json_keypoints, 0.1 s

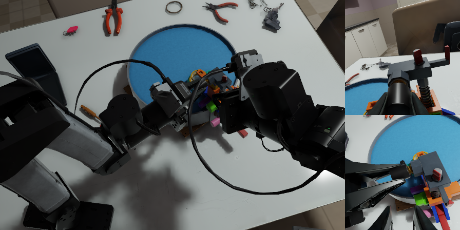R 235 -19 204, 60 55 -58, 51 -82 -26, 22. L 278 35 165, 70 -72 -1, -70 -67 -24, 20. Camera -88 -1 737, 46 12 -88, 13 -99 -7
{"right": {"points": [163.4, -85.1, 273.9, 224.4, -1.5, 209.6, 245.9, -35.8, 199.0]}, "left": {"points": [194.8, 121.1, 166.7, 264.3, 21.4, 160.6, 292.2, 48.3, 170.2]}}

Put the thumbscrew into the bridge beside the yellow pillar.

{"right": {"points": [163.4, -85.3, 273.9, 224.4, -1.7, 209.7, 245.8, -35.8, 199.1]}, "left": {"points": [195.7, 121.1, 166.2, 268.6, 24.7, 157.6, 290.0, 45.4, 173.1]}}
